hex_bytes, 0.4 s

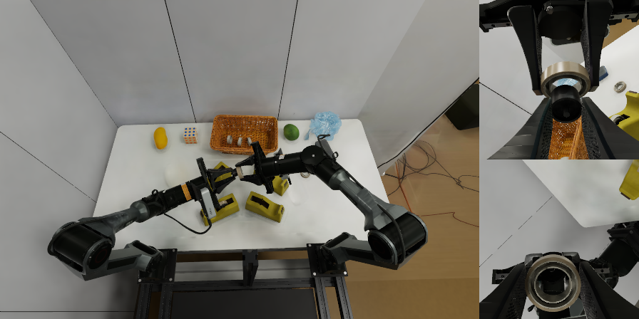R -3 687 374, -86 49 12, 30 70 -65, 40. L -42 695 365, 90 2 43, 28 71 -64, 23. Camera 974, -1 86 52, 100 2 0

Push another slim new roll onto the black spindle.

8047FD803800800800B40800800800800800800FFF
